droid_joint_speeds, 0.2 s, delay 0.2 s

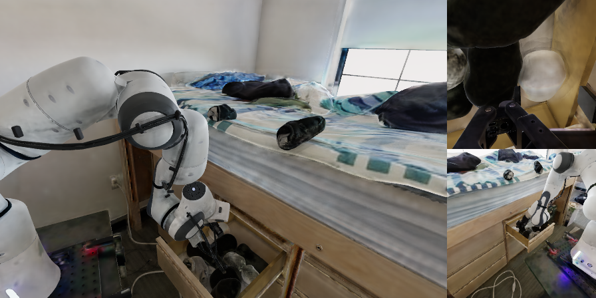R joints -17 58 13 -124 -29 206 12, 569 88 -492, 40 31 -86, -12 95 29, 65. Camera 201 -520 176, 50 77 -40, 85 -52 6

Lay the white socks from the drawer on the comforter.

[-0.01, 0.01, 0.01, 0.00, 0.01, 0.00, -0.01, 0.25]
